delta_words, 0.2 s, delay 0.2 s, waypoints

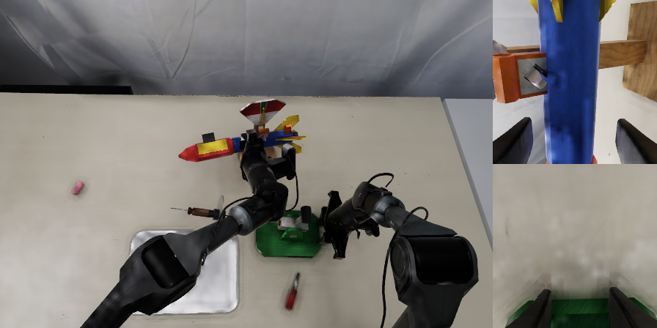R 235 909 308, -24 97 1, -3 0 -100, 40. L 38 800 485, -21 48 85, 10 87 -47, 58. Camera 926, 4 88 48, 100 -4 0

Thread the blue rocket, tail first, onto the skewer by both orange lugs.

R right 0 tipaway 0 open 1 L left 4 down 4 away 11 tipright 1 close 1
